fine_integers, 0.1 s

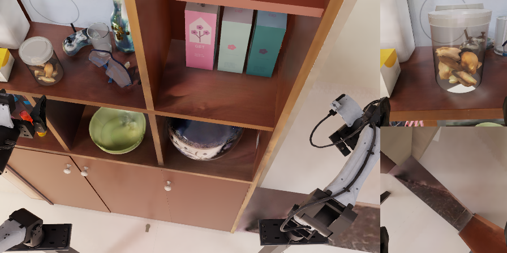R 221 -525 258, 40 -2 -92, 56 -79 26, 98. L 246 321 425, 98 -18 -6, -18 -98 -4, 98. Camera -243 -73 1215, 45 -1 -89, -2 -100 0
22060,-52536,25802,27801,9505,5674,9820,24621,32123,42468,22067,-2356,20851,9820

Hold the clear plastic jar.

20521,-50585,24765,25685,13010,5582,9820,25697,30204,43833,21643,-1091,22314,9820
